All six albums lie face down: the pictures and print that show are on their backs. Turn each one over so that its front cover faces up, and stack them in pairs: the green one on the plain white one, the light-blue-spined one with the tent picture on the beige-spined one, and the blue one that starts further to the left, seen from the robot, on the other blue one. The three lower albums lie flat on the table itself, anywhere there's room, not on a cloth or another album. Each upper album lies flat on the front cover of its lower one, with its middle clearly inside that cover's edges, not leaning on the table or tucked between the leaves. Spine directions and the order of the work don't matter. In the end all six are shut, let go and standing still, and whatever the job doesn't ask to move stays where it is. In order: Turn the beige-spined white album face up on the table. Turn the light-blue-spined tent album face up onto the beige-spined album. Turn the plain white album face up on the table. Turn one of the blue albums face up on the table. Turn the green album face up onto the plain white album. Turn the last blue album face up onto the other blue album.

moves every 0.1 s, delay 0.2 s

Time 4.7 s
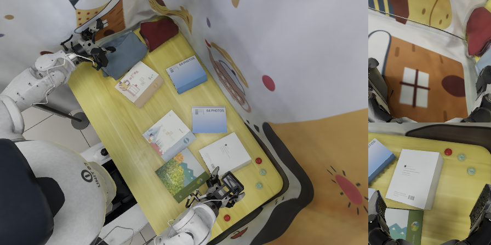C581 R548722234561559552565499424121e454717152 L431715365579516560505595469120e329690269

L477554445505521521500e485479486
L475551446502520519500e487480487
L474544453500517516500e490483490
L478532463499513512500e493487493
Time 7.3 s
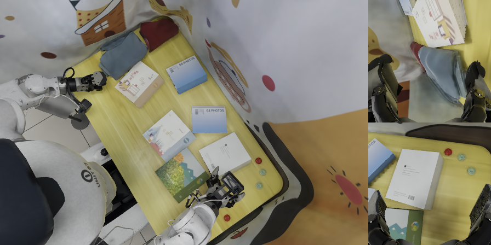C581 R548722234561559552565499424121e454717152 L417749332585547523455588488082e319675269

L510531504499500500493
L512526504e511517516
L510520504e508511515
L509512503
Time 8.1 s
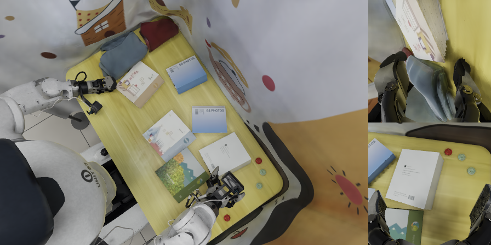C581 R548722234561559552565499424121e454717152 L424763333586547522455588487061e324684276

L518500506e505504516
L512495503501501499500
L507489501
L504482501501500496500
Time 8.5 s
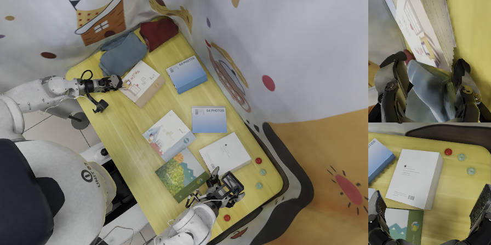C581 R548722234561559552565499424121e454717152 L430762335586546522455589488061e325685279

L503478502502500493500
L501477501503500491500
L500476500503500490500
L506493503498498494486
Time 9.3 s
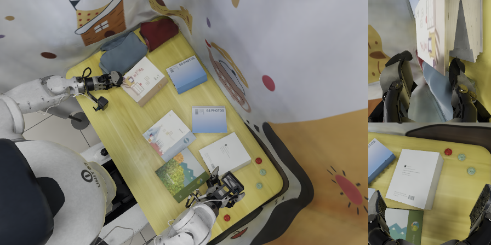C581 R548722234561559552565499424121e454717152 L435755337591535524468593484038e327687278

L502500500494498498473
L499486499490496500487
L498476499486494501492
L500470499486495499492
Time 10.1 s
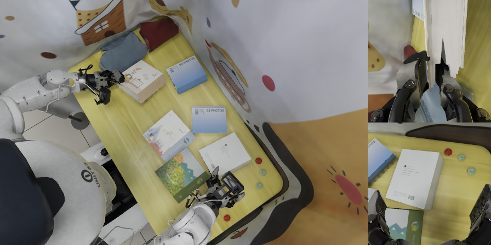C581 R548722234561559552565499424121e454717152 L437745337588541523476582448006e325685276

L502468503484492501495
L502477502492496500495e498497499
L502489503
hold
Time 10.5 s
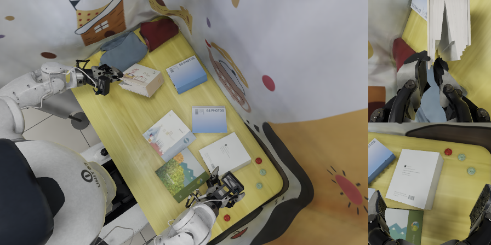C581 R548722234561559552565499424121e454717152 L438736338586546522481569431000e325684274

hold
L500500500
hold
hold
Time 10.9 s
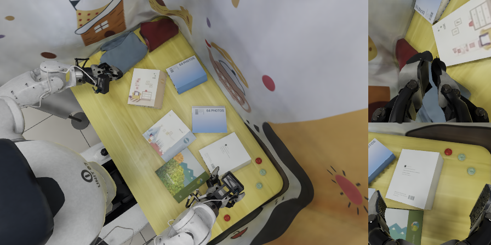C581 R548722234561559552565499424121e454717152 L438736338586547522480569431000e324684275

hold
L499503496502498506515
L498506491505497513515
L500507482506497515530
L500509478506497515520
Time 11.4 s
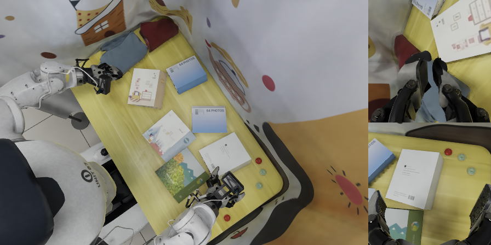C581 R548722234561559552565499424121e454717152 L437738337580554527475570433013e324684274

L500512471506498512535
L500515467506498510526
L499513473504498507515
L500511474506498503505
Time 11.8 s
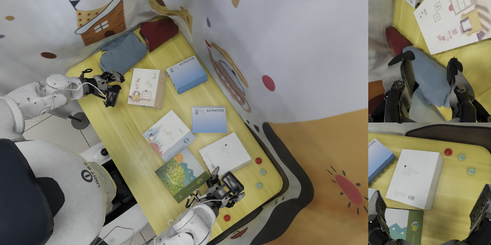C581 R548722234561559552565499424121e454717152 L435743328566566537464570439055e324684270

L499512475509498502500
L498515472506498501500
L498511482504499501500
L498510485505499500500
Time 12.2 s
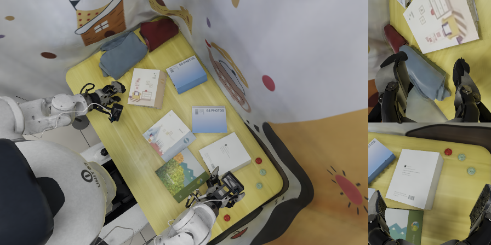C581 R548722234561559552565499424121e454717152 L435747319562563547464576446059e324684264

L499507488507498499500
L498510486506498500500
L499507490505499500500
L499506491503499500500
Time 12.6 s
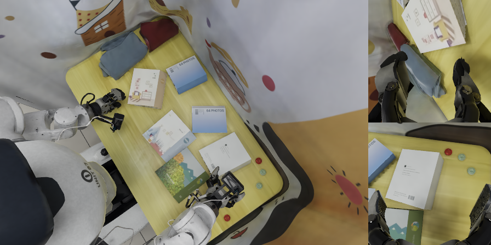C581 R548722234561559552565499424121e454717152 L435749314561557554465581454059e325683261

L499504494505498499500
L499504494507498499500e501503507
L499506493507498499500e501504512
L501505493507500499500
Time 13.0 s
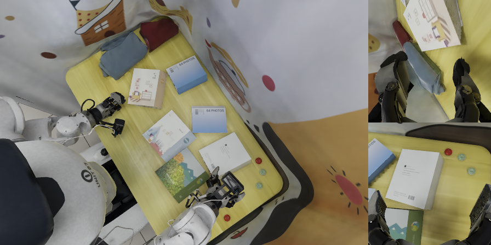C581 R548722234561559552565499424121e454717152 L434751312560551562467586460059e325684260

L501504494505500500500
L501502497
Le500502509
Le499501510
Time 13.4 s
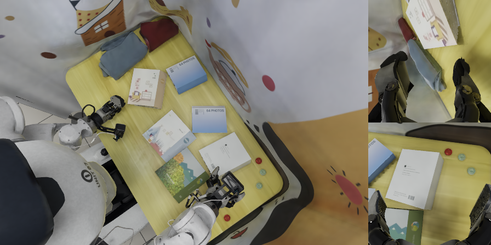C581 R548722234561559552565499424121e454717152 L434752310560547564468588465059e326685262

hold
hold
hold
hold
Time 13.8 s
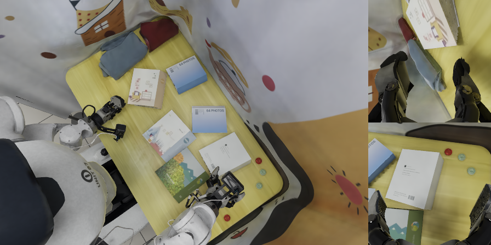C581 R548722234561559552565499424121e454717152 L434752310560547565468588465059e326686263

hold
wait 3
L503513504
L507526507
L508526507
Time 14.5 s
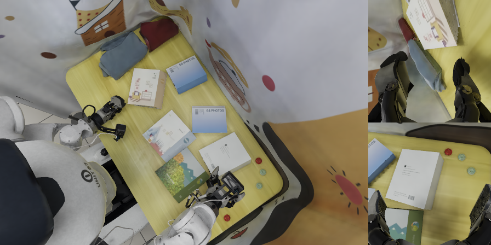C581 R548722234561559552565499424121e454717152 L434754311560547565468588465059e327687264

L508520506e510513518
L507511506e507509522
L508505506
L509501508
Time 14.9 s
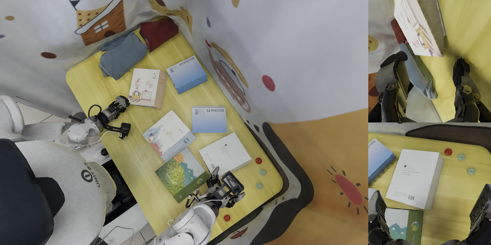C581 R548722234561559552565499424121e454717152 L437762314560548565468588465059e331692268

L510501510
L513499513e508507514
L514499514e509507516
L510493509501501499500
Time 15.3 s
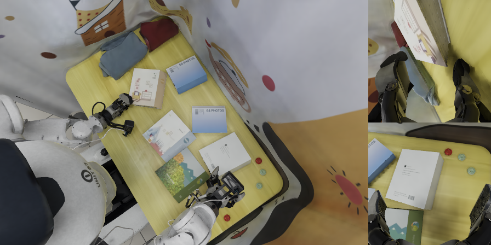C581 R548722234561559552565499424121e454717152 L441763317560548565468588465059e333694272

L505488505502500498500
L503481503503500496500
L502477502505500495500
L501475501507500494500
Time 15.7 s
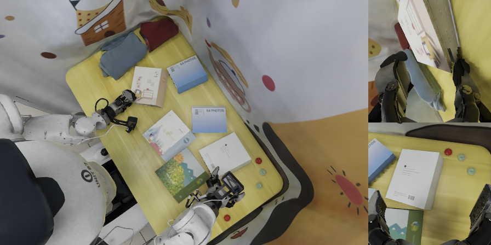C581 R548722234561559552565499424121e454717152 L444759320561545565470590467060e334695275

L501475500508500492500e495494511
L504492504502499494486e502500514
L508508507496499496486
L507509508496499497492
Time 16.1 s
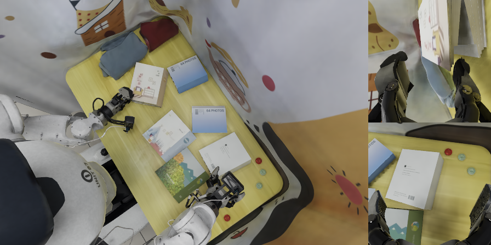C581 R548722234561559552565499424121e454717152 L444752321564534569479594474055e334694277

L506508507497499498478
L505508506498499498478
L505507505498499498487
L504506504
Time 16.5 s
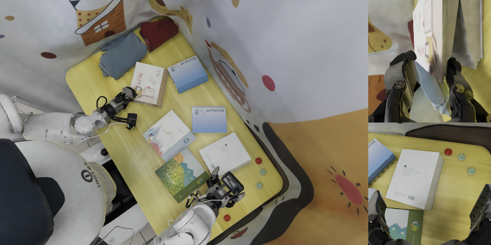C581 R548722234561559552565499424121e454717152 L446756323564535568482593469027e336696279

L503504504499499499500
L503504503498499499500
L503503503
L502499501498499497475
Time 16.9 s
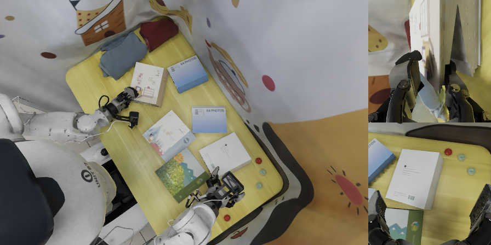C581 R548722234561559552565499424121e454717152 L447758325563536568484592466026e338698279

L500496499497498496475
L500498498497499498487
L499503496498500500491
L499503497499500500492
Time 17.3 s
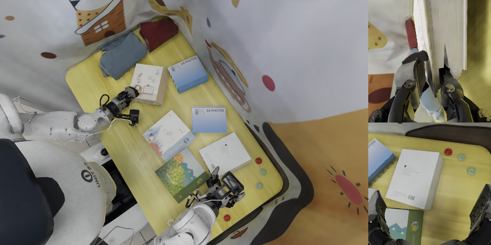C581 R548722234561559552565499424121e454717152 L448757326564535569489592463009e338698278

L499503497499501500492
L499503497
L499502497
L499502497
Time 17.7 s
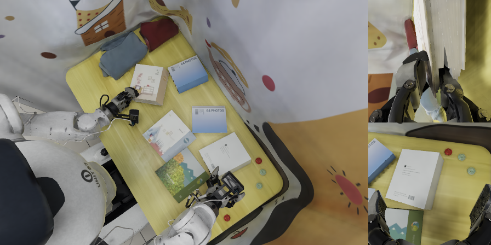C581 R548722234561559552565499424121e454717152 L448757325564535568489592463009e338698278

L499502498
L500502498
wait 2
L500488499494497497493
L500476499488495494493
L501468501489494491493
L501465504491493489493
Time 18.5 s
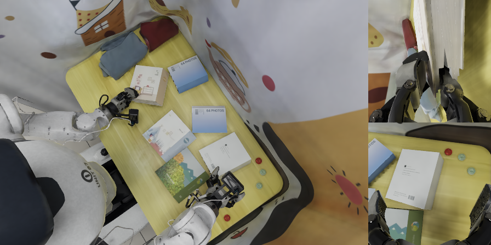C581 R548722234561559552565499424121e454717152 L448754324563540566493588453009e336696277

L502468506489492489493
L502472508487491490494
L501469509487491491494
L501465510487490491494
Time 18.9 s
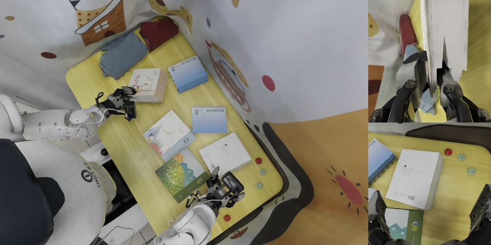C581 R548722234561559552565499424121e454717152 L448745324562545564509577437007e333694275

L501474509493494494494e500501490
L501485507500498496495e501501493
L500493506502498498495
L500493505
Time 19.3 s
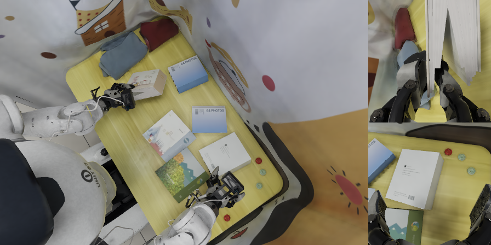C581 R548722234561559552565499424121e454717152 L448738325561549562518568429006e333694272

L501494505
L501494506
L501495504
L500496503
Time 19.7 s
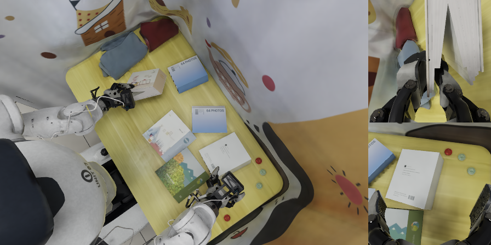C581 R548722234561559552565499424121e454717152 L448737326560548564520568430006e333694271

L500497502
L500498501
hold
hold
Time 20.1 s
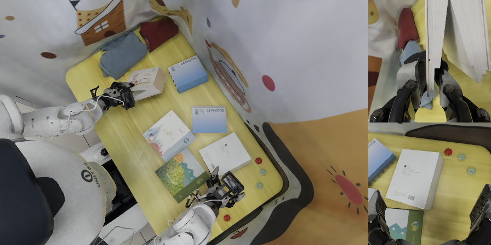C581 R548722234561559552565499424121e454717152 L448736326560547564520569430006e333694271

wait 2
L500497502494496497495
L500494505487493493495
L500494506486491491495
L499496507487490491495
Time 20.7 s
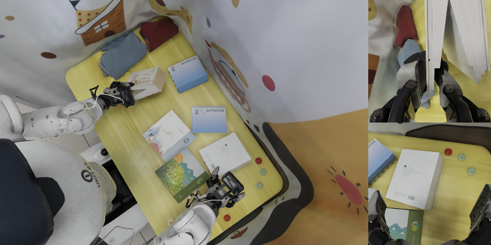C581 R548722234561559552565499424121e454717152 L448736327559551562527560425006e334695270

L499499506487490491495
L499498506487490491495
L498497506487490490495
L498495506488489489495
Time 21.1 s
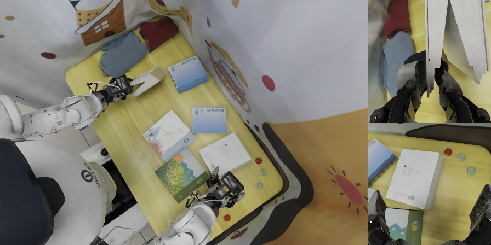C581 R548722234561559552565499424121e454717152 L447735329557555560545540420006e336697264

L495495505489490489495
L494495504489491488495
L487496503488492488495
L483496501487494488495
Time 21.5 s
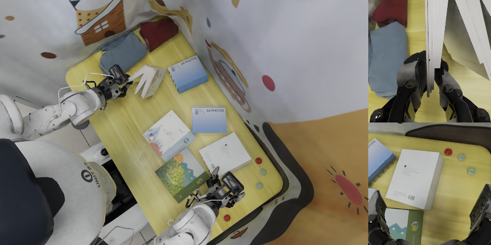C581 R548722234561559552565499424121e454717152 L446733330558556559562516423006e338697258

L479496499487496489495
L476496498487497489495
L473497496486498489495
L471499495486499490495
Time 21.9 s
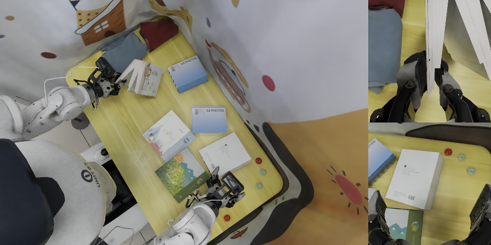C581 R548722234561559552565499424121e454717152 L439731329565556551567488427006e334691250

L470501494486501491496
L469502492485502491496
L468506491485502492496
L469510491485502492496
